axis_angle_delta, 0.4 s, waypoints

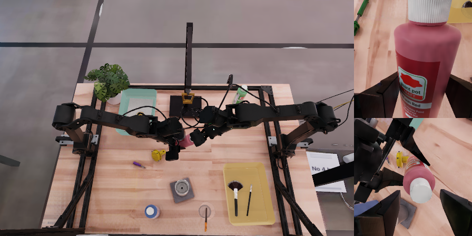R 5 -55 208, -1 58 -81, 57 -66 -48, 45. L 6 0 131, 2 -64 -77, -100 -1 -2, 47. Camera -296 12 1025, 43 2 -90, 1 -100 -1

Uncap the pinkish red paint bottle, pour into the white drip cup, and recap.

right position: 0.0 0.4 -0.6; rotation: -0.45 -0.49 0.75 0.2; gripper: 4.6
left gripper: 3.5
